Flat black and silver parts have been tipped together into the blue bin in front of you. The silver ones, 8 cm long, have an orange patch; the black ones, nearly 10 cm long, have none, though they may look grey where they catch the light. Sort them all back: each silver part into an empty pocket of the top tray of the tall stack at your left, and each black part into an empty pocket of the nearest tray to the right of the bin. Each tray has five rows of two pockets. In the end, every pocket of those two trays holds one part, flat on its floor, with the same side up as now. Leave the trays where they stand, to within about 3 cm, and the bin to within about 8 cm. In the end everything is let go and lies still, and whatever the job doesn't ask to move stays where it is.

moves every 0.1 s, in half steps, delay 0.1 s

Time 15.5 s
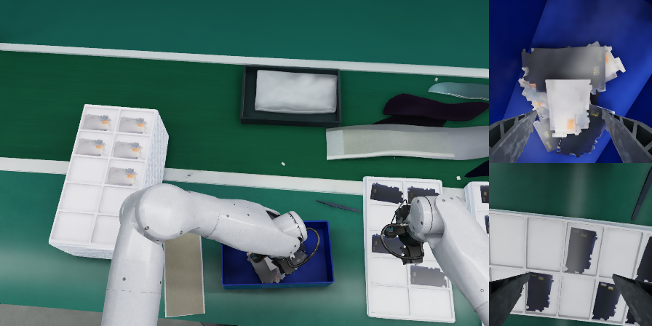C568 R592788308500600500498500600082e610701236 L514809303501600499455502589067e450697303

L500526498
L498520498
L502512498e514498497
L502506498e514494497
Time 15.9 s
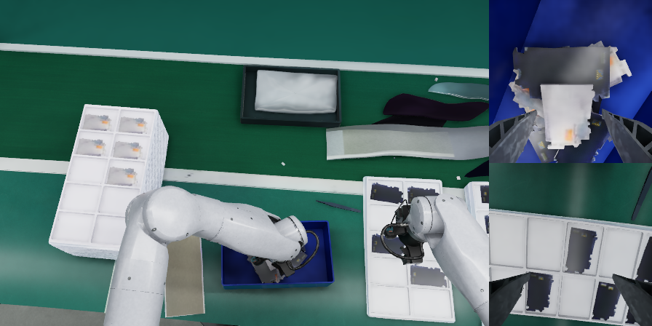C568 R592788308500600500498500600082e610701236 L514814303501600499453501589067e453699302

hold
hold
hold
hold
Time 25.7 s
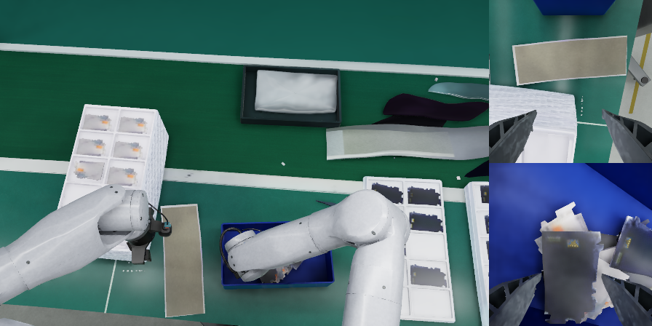C568 R504815298518598508587480546054e552702299 L432765304500600500502500400067e378676256

R502502498500500498492
R502502498500500500492e506508499
R502502498500500500492e508506499
hold
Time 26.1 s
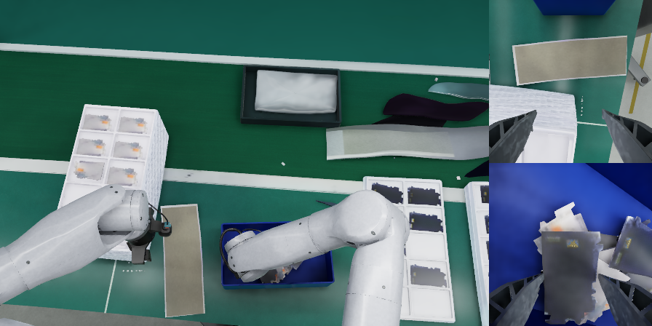C568 R504816298518598509587480546054e552702299 L432765304500600500502500400067e378676256

hold
hold
R500492498
R500486498
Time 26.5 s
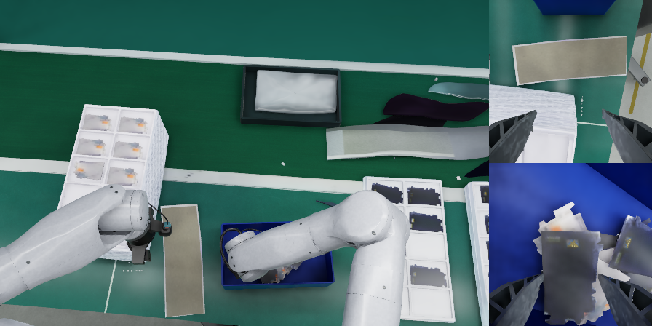C568 R504815297519598508587479546054e553702299 L432765304500600500502500400067e378676256

R499472506
R499462512
R506440526500496502490
R515424535500494502490
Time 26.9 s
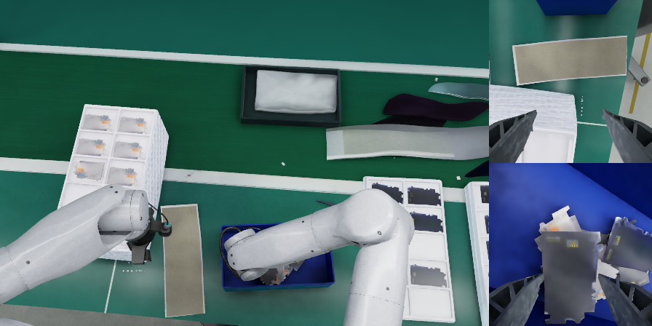C568 R505808297519598506586480548054e557696297 L432765304500600500502500400067e378676256

R543412552500488504490
R568408558498480504490
R596420565496476504490
R613434566496472504490e620468427
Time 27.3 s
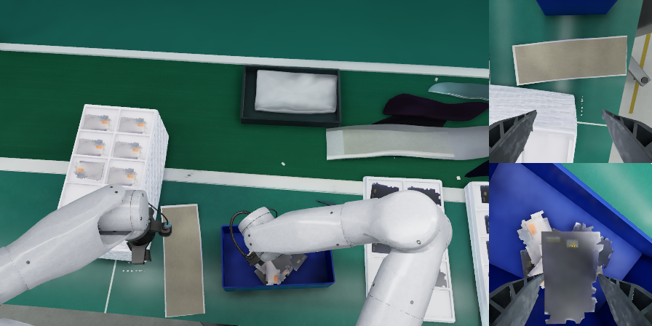C568 R516792307515599505577485563054e571686290 L432765304500600500502500400067e378676256

R626454561495470507490
R630468554495470509490
R637486549493472509490e552448431
R654486554494460505490e527434443
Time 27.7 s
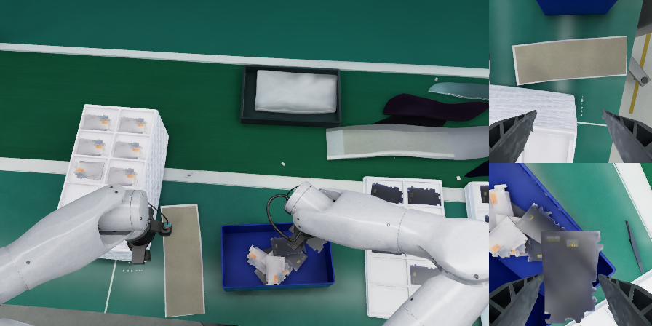C568 R537786316509600504562491578054e587681278 L432765304500600500502500400067e378676256

R678498556492454503490e519444450
R698508554490448503490e514458460
R711524547488444501490e512484477
R712538538488446499490e509510493
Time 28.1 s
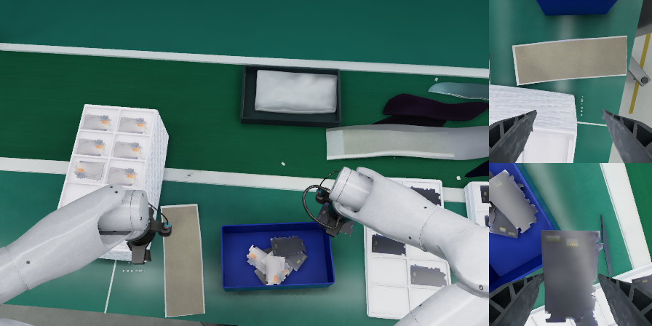C568 R561789326501600504536496593054e590677273 L432765304500600500502500400067e378676256

R682556531490460499490
R635572528494470501490
R590584520496478502490
R569592510496486500490
